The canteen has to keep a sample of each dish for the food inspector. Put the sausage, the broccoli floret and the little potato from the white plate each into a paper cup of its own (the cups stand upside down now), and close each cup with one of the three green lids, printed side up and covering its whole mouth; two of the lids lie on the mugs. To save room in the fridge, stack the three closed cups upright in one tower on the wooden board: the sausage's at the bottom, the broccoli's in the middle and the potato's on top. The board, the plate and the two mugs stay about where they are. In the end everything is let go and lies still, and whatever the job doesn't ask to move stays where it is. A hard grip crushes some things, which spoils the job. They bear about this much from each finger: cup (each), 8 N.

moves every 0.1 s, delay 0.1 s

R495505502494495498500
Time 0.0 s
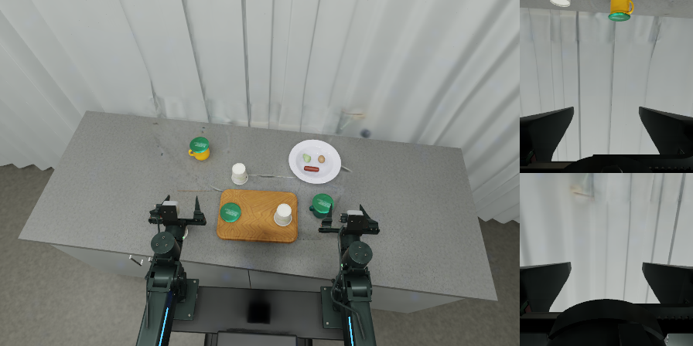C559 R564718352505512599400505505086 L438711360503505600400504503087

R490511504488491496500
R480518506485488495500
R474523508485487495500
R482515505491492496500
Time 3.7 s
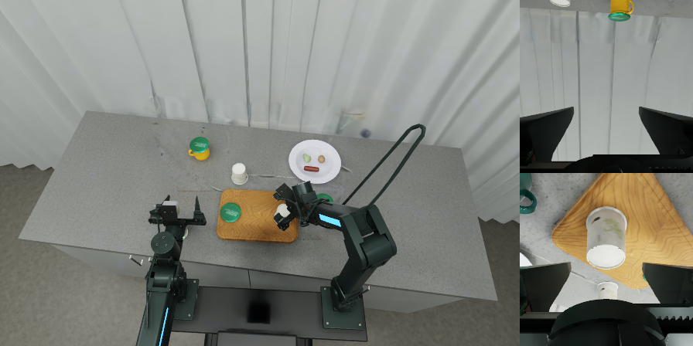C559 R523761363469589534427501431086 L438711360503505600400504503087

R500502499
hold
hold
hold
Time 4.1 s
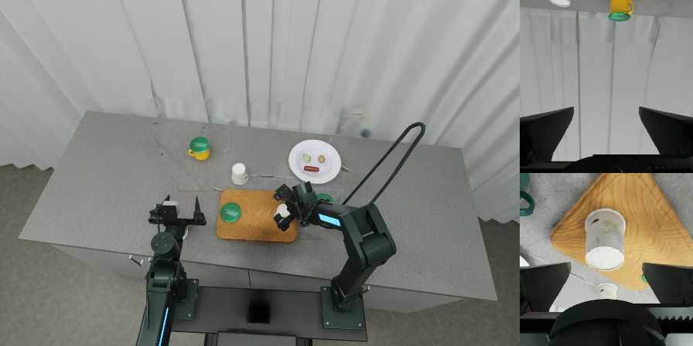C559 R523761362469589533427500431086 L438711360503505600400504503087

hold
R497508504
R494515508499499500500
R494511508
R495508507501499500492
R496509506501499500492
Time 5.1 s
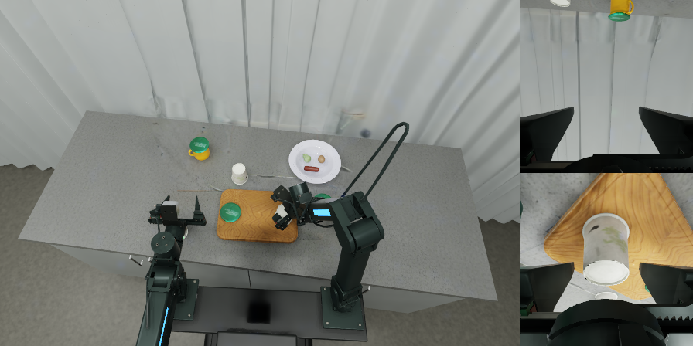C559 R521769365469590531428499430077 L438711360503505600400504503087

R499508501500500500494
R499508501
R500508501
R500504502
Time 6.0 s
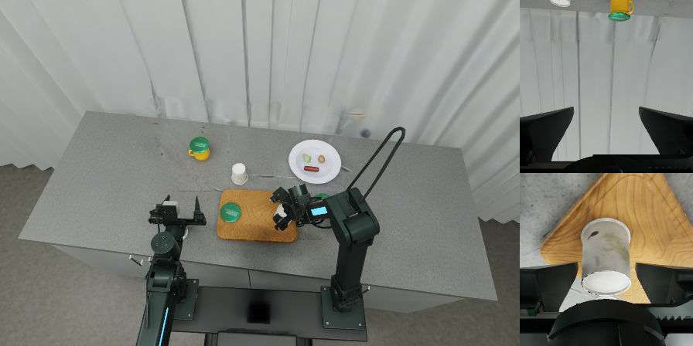C559 R521773365469590531428499430069 L438711360503505600400504503087

R500501500501500500487
R500500500500500500492
hold
hold
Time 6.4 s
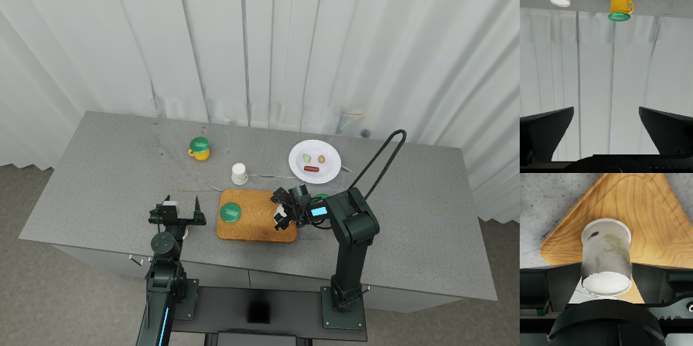C559 R521773365469590531428499430058 L438711360503505600400504503087

hold
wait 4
R500492500 L504502504495502494500
R500484500 L508505508491505487500
R498479503497504506500 L515505515490506482500
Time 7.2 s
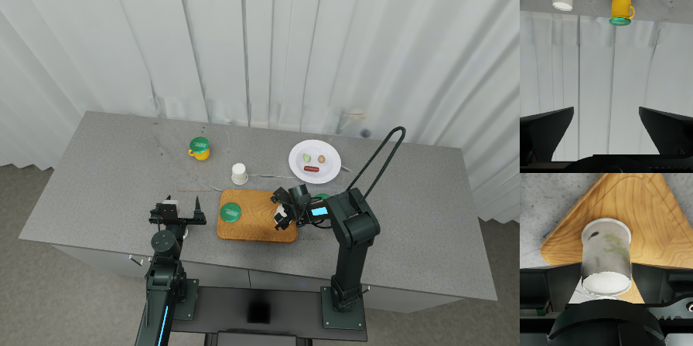C559 R521771365469590531428499430058 L439714361505513599401510504087

R497481505493507512500 L520505519490506481500
R495485509490510516500 L522504522491506481500
R492486512490511517500 L522503522491506481500
R490487514489511518500 L522503522491506481500
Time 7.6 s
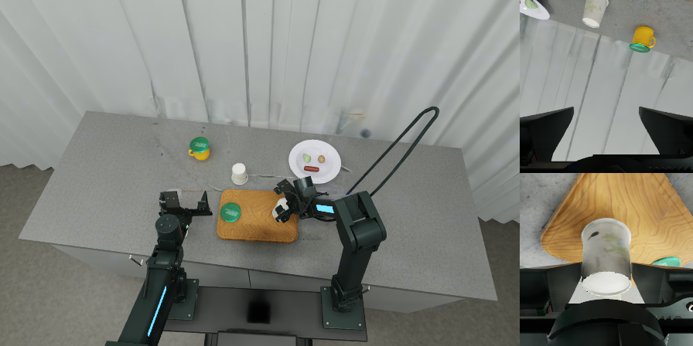C559 R519764369458586528423482439058 L446719369517526595406533508087

R491489513488511518500 L523504522491506481500
R491489513489511518500 L523505522491506481500
R490489513489511518500 L523505522490506481500
R490488514489511518500 L523505522490506481500
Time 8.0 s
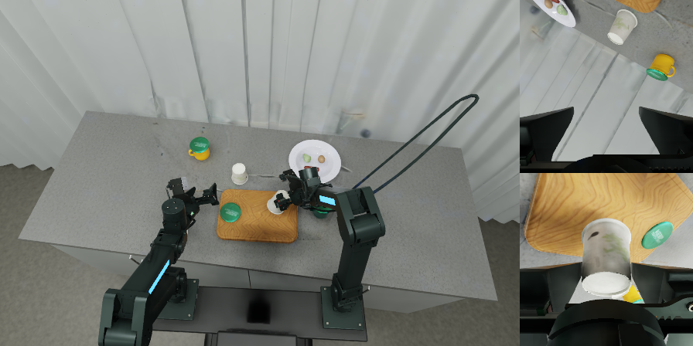C559 R516759375443579524422458453058 L454723377531535589417555507087

R490488515489511518500 L523505522490507481500
R491487516489511518500 L522506521490507482500
R491487517489511518500 L522506521489506482500
R491487517489511518500 L522507521489506482500
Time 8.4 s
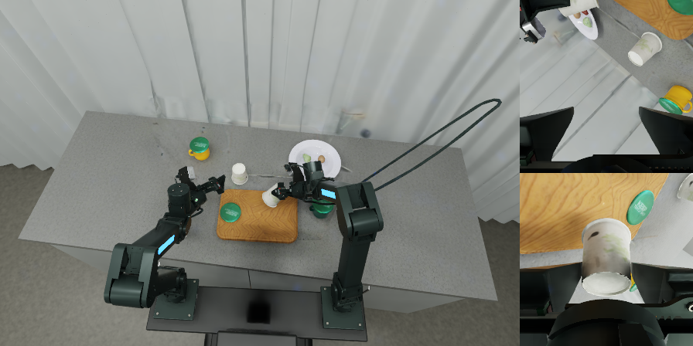C559 R513754381430568523429436471058 L462727385546539580431573503087

R491487517490511518500 L522508521489506481500
R491487517490511518500 L522508521489507481500
R491486518490511518500 L522507521489506481500
R491486518490510518500 L522508520488506482500
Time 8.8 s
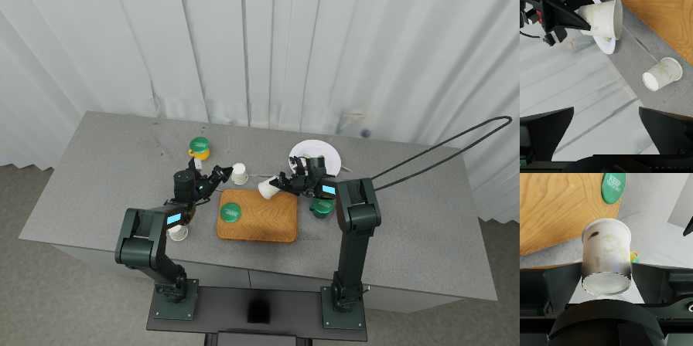C559 R510750387421556525440421487058 L470731392559539571447585497087

R491486519490510518500 L522508520488506482500
R492486519490511518500 L522509520488507482500
R492486518489511518500 L522509519488507482500
R492486518490510518500 L521509518488507482500
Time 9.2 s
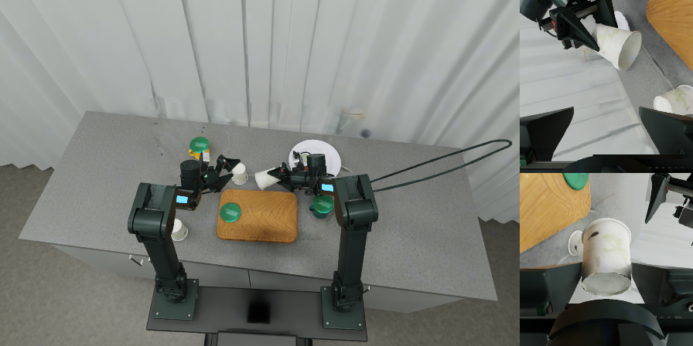C559 R507744395414540531460408507057 L479736401573534559469594484087

R493489515491509516500 L519507515490506484500
R495490512493507512500 L515506512492504488500
R495492510494506510500 L512505509493504490500
R495494508495505509500 L509505508494503491500
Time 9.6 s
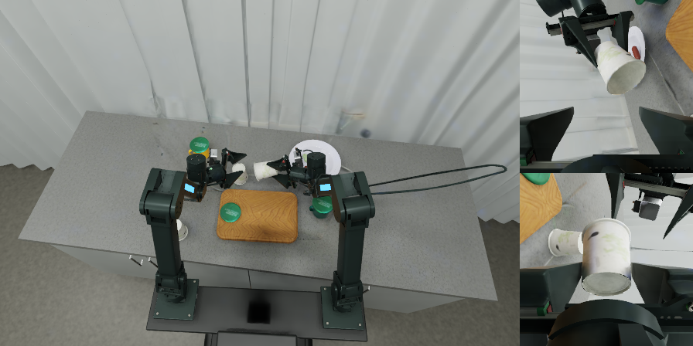C559 R506740400411529536477405519057 L486738406582528551483595475087

R496495508496505508500 L508506506494503492500
R497495507497504507500 L507505505495503493500
R497496506497504506500 L506504504496503494500
R498498504498503504500 L504504502497502496500
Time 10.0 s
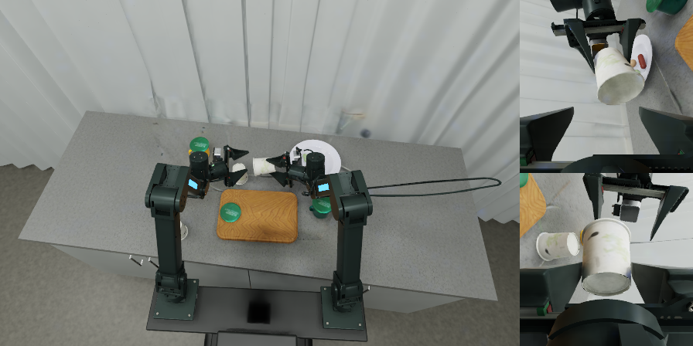C559 R505738402411523539486404524057 L488739408585524547490595470087

R498498505496505506500 L503504501496502495500
R498498507493508510500 L503504501496503494500
R498498507493508510500 L502504500496503495500
R499498504497505507500 L500503499498501497500
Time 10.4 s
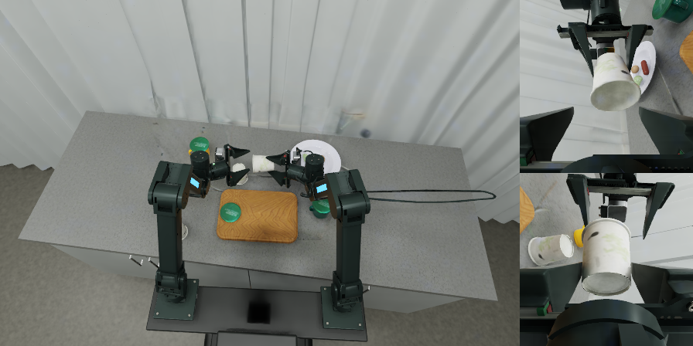C559 R504737404412516544498405531057 L490740409588520543496594465087

R500499503499502503500 L499503500
L499505500
L499506499
L499505499
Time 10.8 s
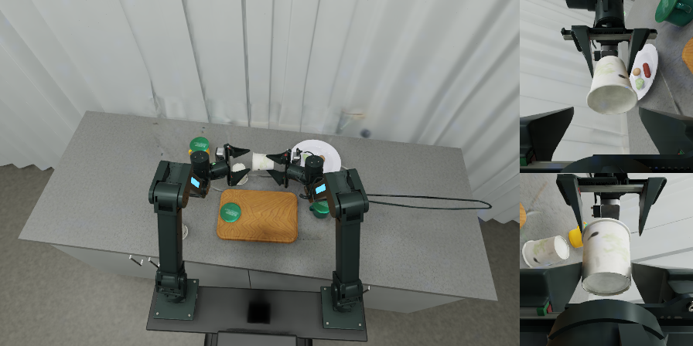C559 R504736405412514545501405532057 L490740409588519543497594465087

L499503499
L499502500
L499502500
hold
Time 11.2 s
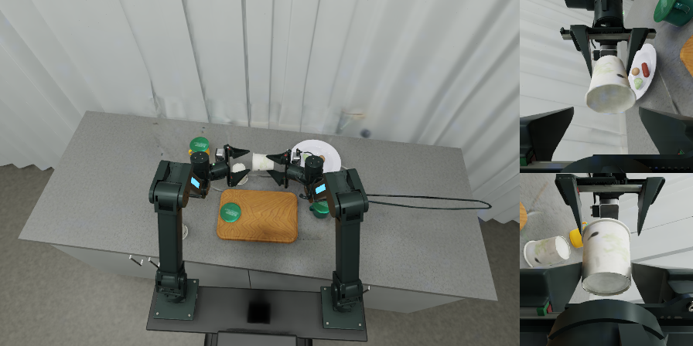C559 R504737405412515545501405533057 L490740409588519544497593465087

hold
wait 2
L505502500500501500492
L508504501500501499492
L510504501500500499495
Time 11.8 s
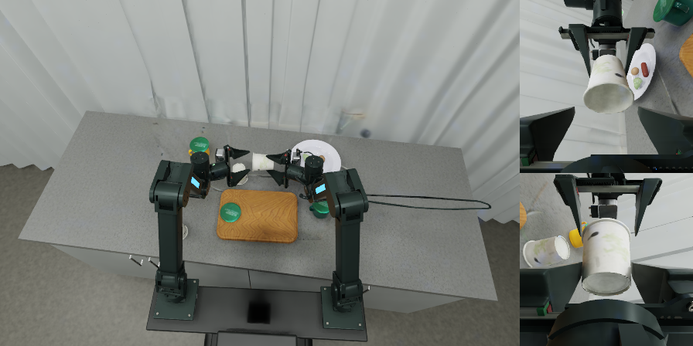C559 R504737405412514545501405532057 L490742409588519543497593465080

L507501502
L507499502
L507499502
L509499501
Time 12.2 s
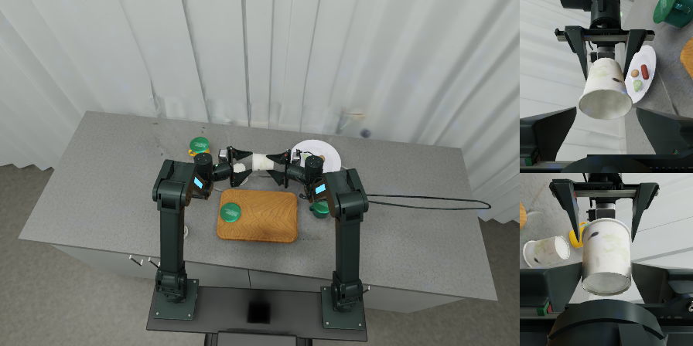C559 R504737405412514545501405532057 L493742409588518543498594465079

L508499501
L505500502
L501500502
hold
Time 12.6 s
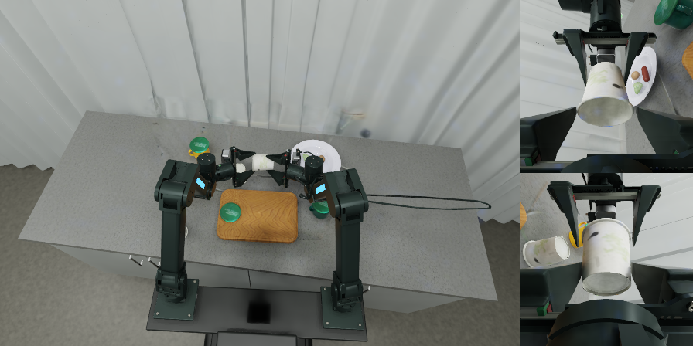C559 R504737405412514545501405532057 L495742409588518543498594465079

hold
L501500501500500500489
L501499501500500500489
L501500501500500500494
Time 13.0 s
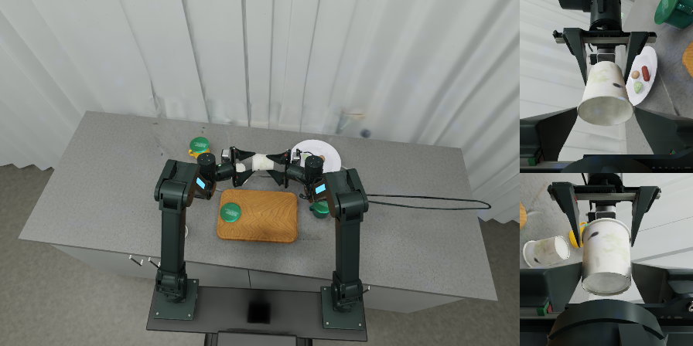C559 R504737405412514545501405532057 L495742409588518543498594465073

hold
hold
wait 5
R500500500500500500518
R500500500500500500518
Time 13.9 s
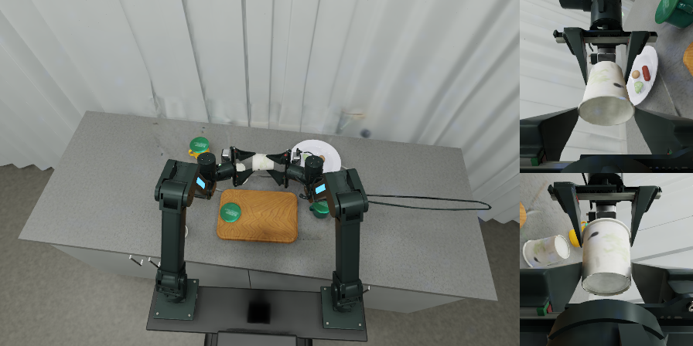C559 R504737405412515545501405532064 L495742409588518543498594465072

R500500499500500500511
hold
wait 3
R512500500 L495500500
R523500500 L491500500
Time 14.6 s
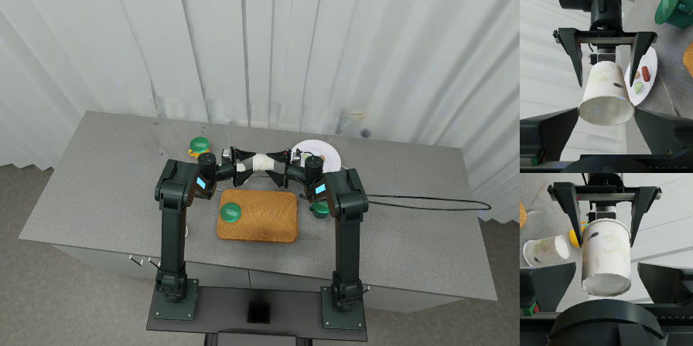C559 R505737405412515545501406533074 L495742409588518543498593465072

R529501500506497496500 L491501498505505503500
R526501500512492492500 L495502495510510507500
R521506501515488489493 L501504491514513510500
R519509504516487488493 L504507488515514511500
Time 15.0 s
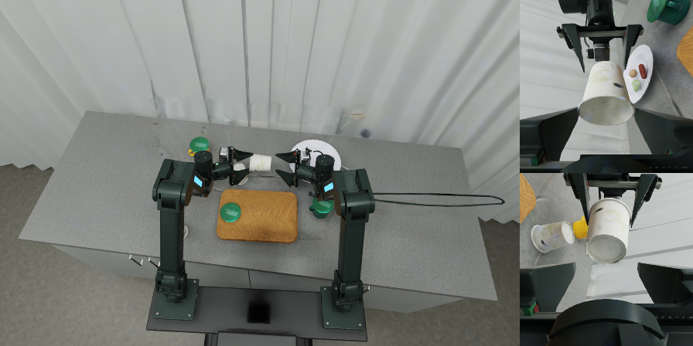C559 R515738406411517542492403523072 L493743409590521538489596473072

R517514504516487488490 L506506486516515511500
R517518503516487488493 L506506486516515511500
R518517502516487488490 L507506486516515510500
R518516503516487489493 L507507486516515510500
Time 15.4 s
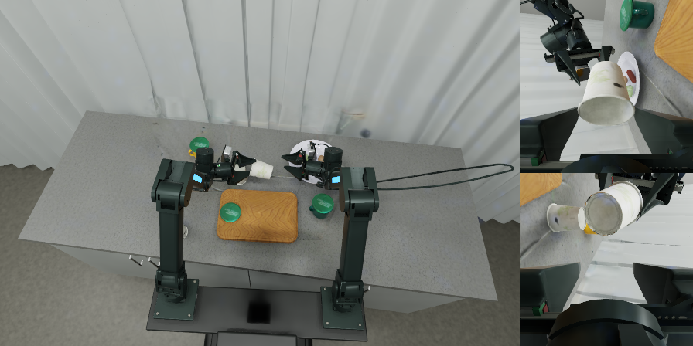C559 R522743408409524533475403501060 L495746405592528526473596494072

R518516502516487489484 L507507486516515510500
R518517502516487489487 L506506486516515510500
R518516502516487489492 L506506486516516510500
R518516501516487489500 L506506486515516510500
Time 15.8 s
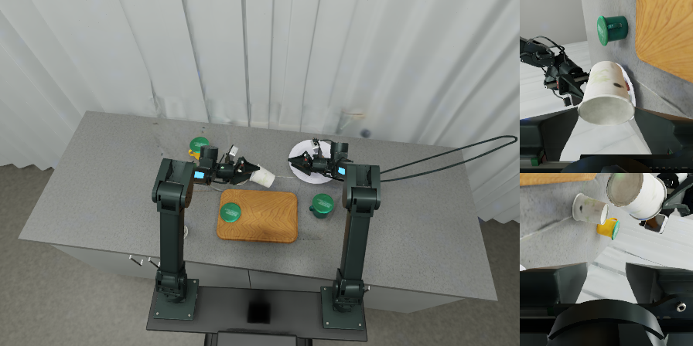C559 R529749410409532525462410478044 L498748401592536516462591517072

R517516501515487489500 L506507485515515511500
R518516502515487489500 L506508486515514511500
R519517502515488489500 L505508487516514511500
R519517501515488489500 L505507488516515510500
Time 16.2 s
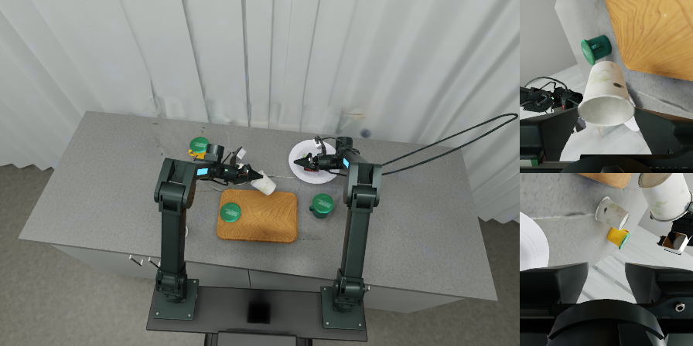C559 R535755412411541518456422455043 L500751396589546507456580540072

R519516502515488488500 L505507487515515510500
R519516503515488488500 L505507487515515510500
R519516503515488489500 L505508487515515511500
R519516503514488489500 L505506488515515511500
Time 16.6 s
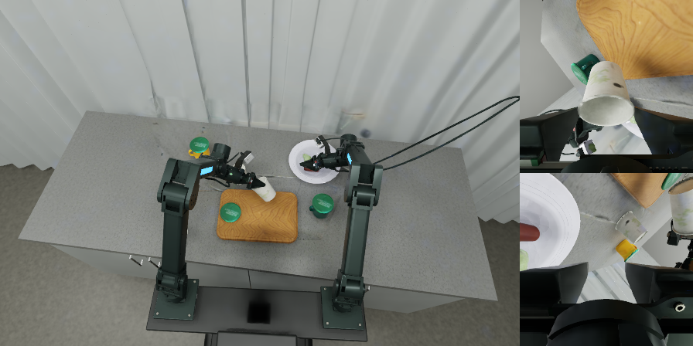C559 R542761414415551515453441434043 L502755391583556500455565561072

R519516502514488489500 L505505489515514510500
R518515503514488489500 L505505489515514510500
R519515503514488490500 L505506489515514510500
R519515503514488490500 L504507488514515510500
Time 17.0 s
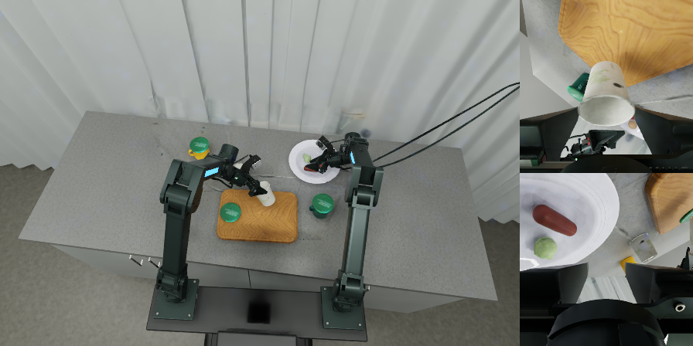C559 R550767417422561514456463418043 L505757388574567499460546579072

R519516503514488489500 L504507487514515510500
R518516503513488489500 L504507487513514510500
R511510500508492494500 L503503492509509506500
R510509499507493495500 L502503493508508505500
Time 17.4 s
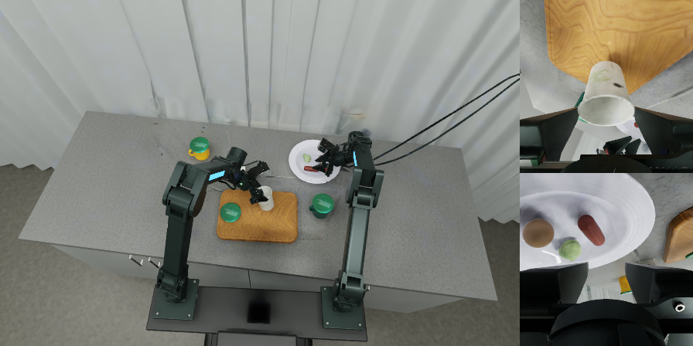C559 R556773419429568516464483408043 L507760383566575498470529591072

R510509500507493495500 L502503493508508506500
R510510501508493494500 L503503493509509506500
R506507499504495497500 L504500495506506503500
R503504498503496498500 L503500495506506503500
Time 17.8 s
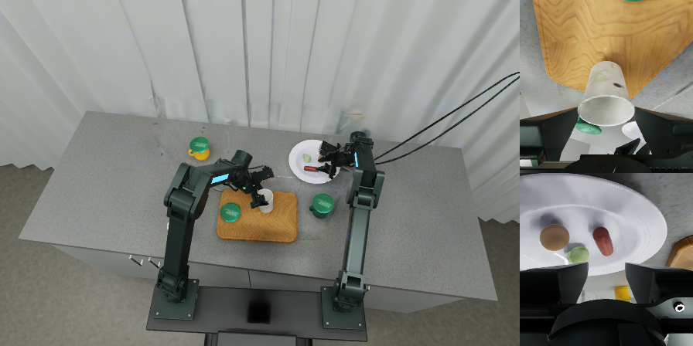C559 R560775420433572517470495405043 L508762381560580500477518596072

R502503497503497498500 L502501495507506504500
R502503497503496497500 L503502494508508505500
R502498500504497498500 L504501494506507504500
R500495500502498500500 L502501495508509506500
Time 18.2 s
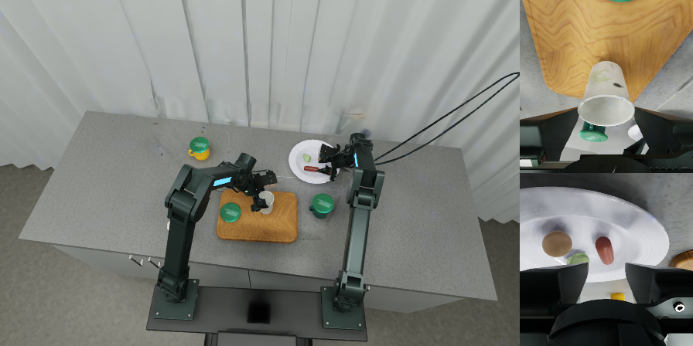C559 R561778420435574518474501403043 L509763379555583502484508598072

R499496499 L502502495511512508500
R499497498 L501501496509509506500
R499498497 L501499497504504502500
R499498497 L501497499
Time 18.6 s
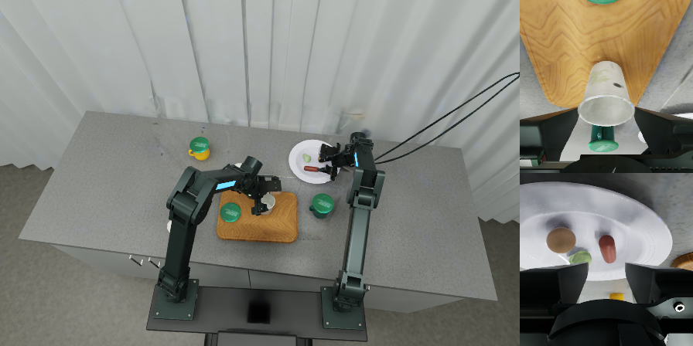C559 R561777420435574518475502403043 L509765377550587505494498600072

R499498498 L500497500
R499498499 L500497499
L500497499
hold
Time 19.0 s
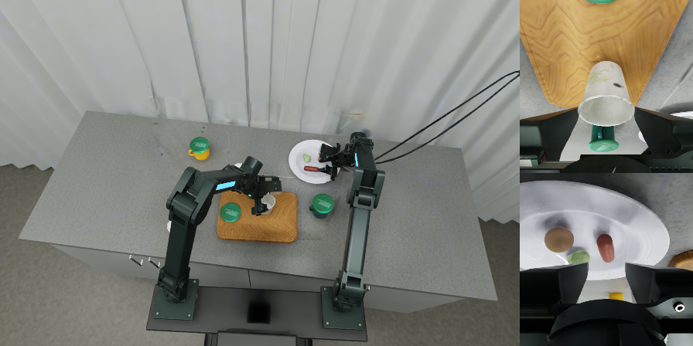C559 R561777419435574517475501403043 L509764378550587506494497600072

hold
hold
hold
R494506501 L501502498
R489511503 L500504498500501500500
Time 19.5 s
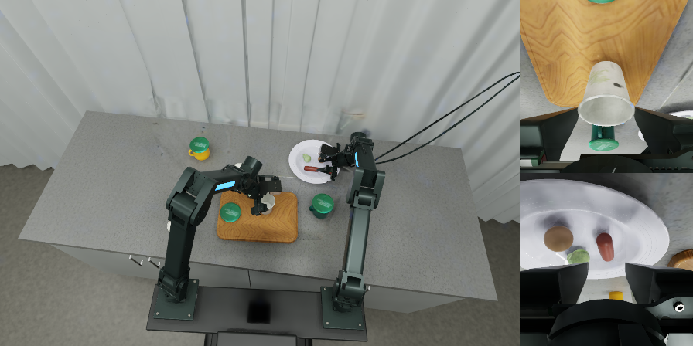C559 R561777420434573518475501403043 L509764377550586506494497600072

R488511503 L501504499
R490513501500500500492 L501505500
R494514501500501500492 L501506500
R496513501 L501506499
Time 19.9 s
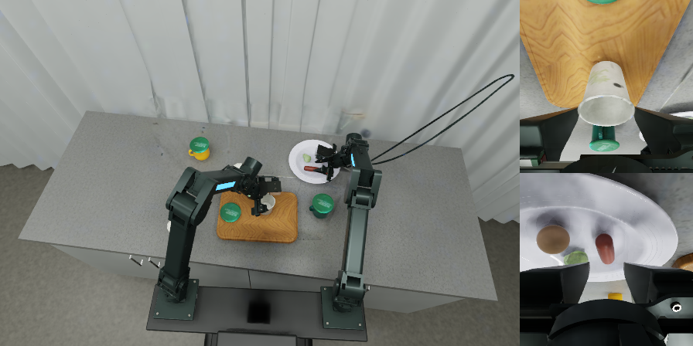C559 R558780420434573518476502403036 L509765377550586506494497600072

R496509501 L501505500
R497509500 L501504500
R498511499 L501504500
R499512499 L501504500
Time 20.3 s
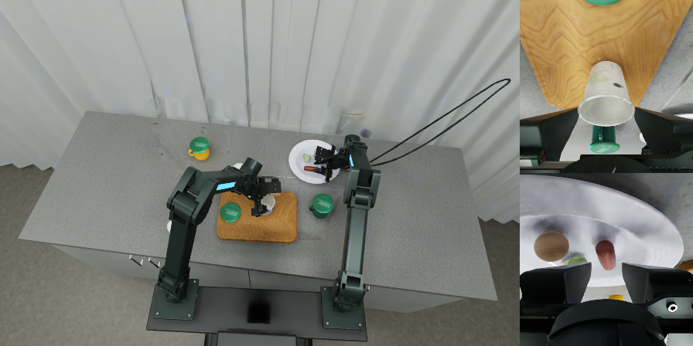C559 R557783421434573518475502403036 L509766377550586506494497600072

R499511500 L501504499
R499508500 L501504499
R499505500 L501503500
R499503501 L501503500
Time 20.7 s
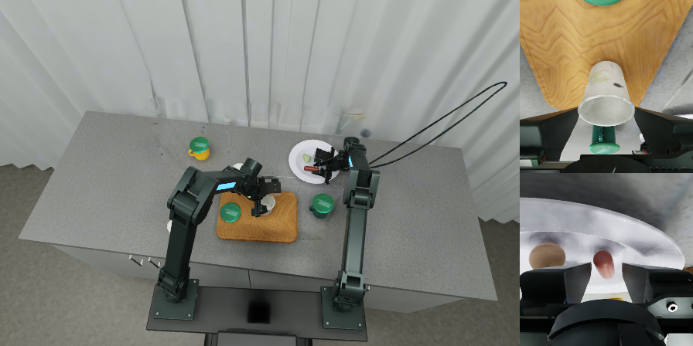C559 R557785420434573518475502403036 L509766377550586506494497600072

R499503500 L501502500
R499503500
R499503500
R499502500
